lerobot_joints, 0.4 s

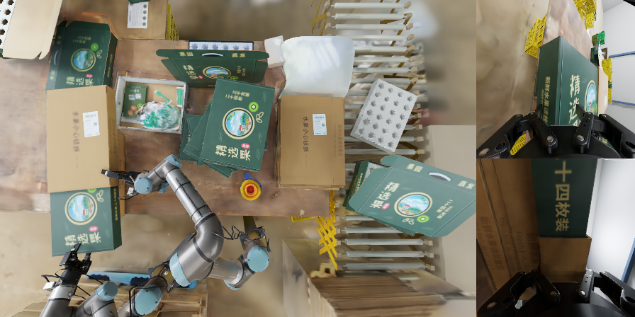R joints 112 -49 70 -20 56 -91, 695 281 265, 56 83 0, -1 1 100, 77. L joints 112 -116 141 -158 -113 113, 367 493 277, 73 -11 -67, 67 -11 74, 78. Camera 448 -354 1225, 8 -3 -100, -34 -94 0
{"right_j1.pos": 111.9, "right_j2.pos": -49.4, "right_j3.pos": 69.7, "right_j4.pos": -19.7, "right_j5.pos": 56.1, "right_j6.pos": -90.9, "right_grip.pos": 88, "left_j1.pos": 112.5, "left_j2.pos": -115.9, "left_j3.pos": 141.3, "left_j4.pos": -158.5, "left_j5.pos": -112.6, "left_j6.pos": 112.9, "left_grip.pos": 89}

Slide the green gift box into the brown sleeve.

{"right_j1.pos": 111.8, "right_j2.pos": -49.5, "right_j3.pos": 69.8, "right_j4.pos": -19.5, "right_j5.pos": 56.0, "right_j6.pos": -90.8, "right_grip.pos": 42, "left_j1.pos": 107.6, "left_j2.pos": -106.6, "left_j3.pos": 140.6, "left_j4.pos": -174.8, "left_j5.pos": -112.1, "left_j6.pos": 107.6, "left_grip.pos": 82}
